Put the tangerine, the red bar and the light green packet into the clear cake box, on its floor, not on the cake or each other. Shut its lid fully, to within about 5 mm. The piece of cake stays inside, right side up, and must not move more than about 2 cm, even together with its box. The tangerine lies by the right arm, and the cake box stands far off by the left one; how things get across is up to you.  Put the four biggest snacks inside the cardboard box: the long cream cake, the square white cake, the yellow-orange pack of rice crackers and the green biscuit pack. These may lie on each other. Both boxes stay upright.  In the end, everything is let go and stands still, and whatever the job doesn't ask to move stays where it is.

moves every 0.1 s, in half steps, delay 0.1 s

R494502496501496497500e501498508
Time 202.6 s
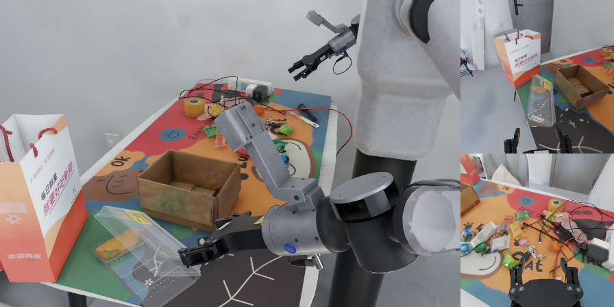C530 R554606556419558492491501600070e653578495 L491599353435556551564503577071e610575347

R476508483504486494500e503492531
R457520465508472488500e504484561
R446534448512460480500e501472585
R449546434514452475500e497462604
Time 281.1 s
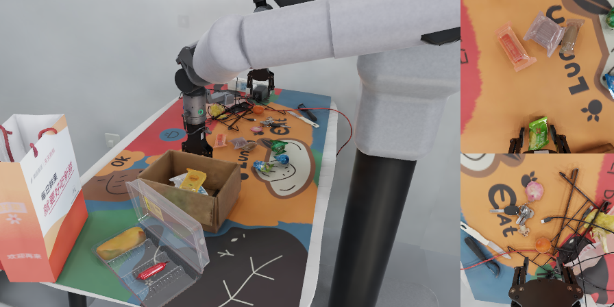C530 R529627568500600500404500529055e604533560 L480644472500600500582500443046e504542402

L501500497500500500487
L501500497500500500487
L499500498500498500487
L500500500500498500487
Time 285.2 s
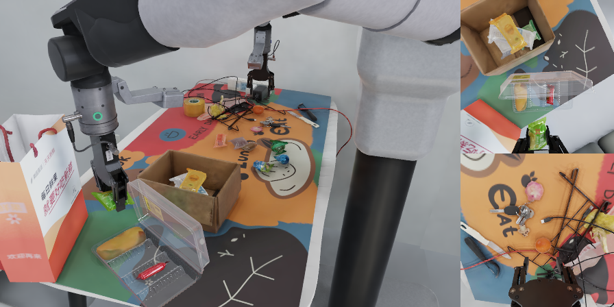C530 R529627568500600500404500529055e604533560 L451607383500600500567500426028e514509343

hold
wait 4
L501526504e494514502
L509586512e485544510
L522634517e478568515
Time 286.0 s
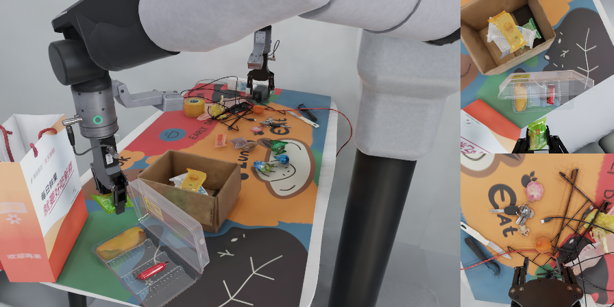C530 R529627568500600500404500529055e604533560 L450613383498600500567501426028e513513343

L529620515e483562513
L518560508e492532507
L503516503
hold
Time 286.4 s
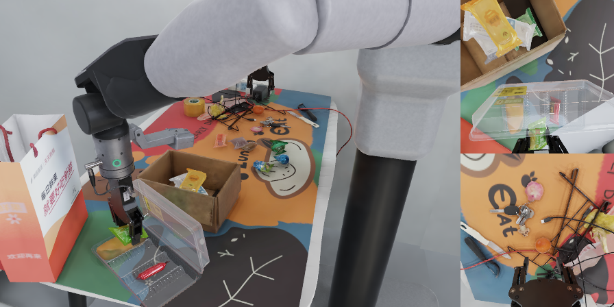C530 R529627568500600500404500529055e604533560 L454628385500600499567500426028e511520344

hold
hold
L499512503
L501522504
L505530502
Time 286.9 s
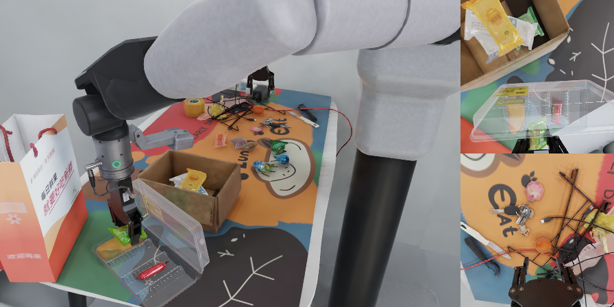C530 R529627568500600500404500529055e604533560 L454629386500600500567500426028e511521345

L505532502
L507532502
L506532500
L506532500e499524503
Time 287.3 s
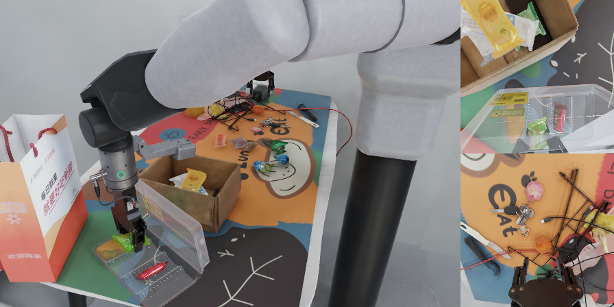C530 R529627568500600500404500529055e604533560 L455636387499600500567501426027e510524346

L504528500e499524503
L505516502501500497514
L500504500500500500513
L498500501500500500510
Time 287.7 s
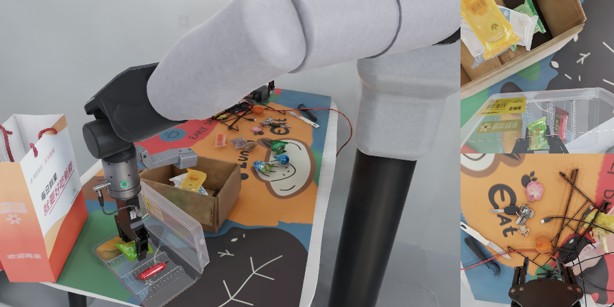C530 R529627568500600500404500529055e604533560 L455639386500600500567500426034e509527347

hold
hold
hold
hold
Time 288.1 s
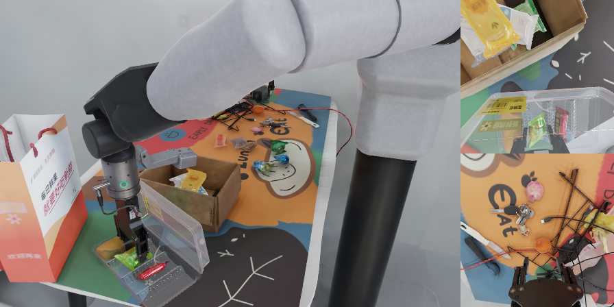C530 R529627568500600500404500529055e604533560 L455639386500600500567500426040e510526347

L496454495
L489410489
L477394490503498503515
L479406489503498503515
L482416486501500502526
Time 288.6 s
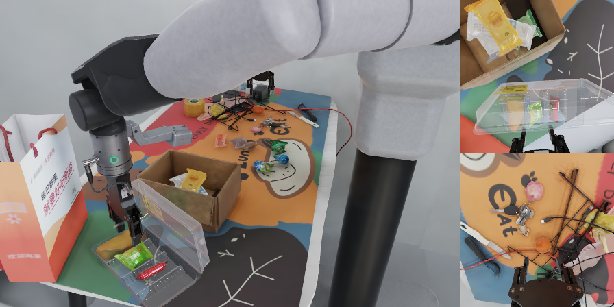C530 R529627568500600500404500529055e604533560 L454624384501600500567499426049e512521343

L480416486501500502518
L487408494501500502511
L491400499e516448492
L494436502e510460498
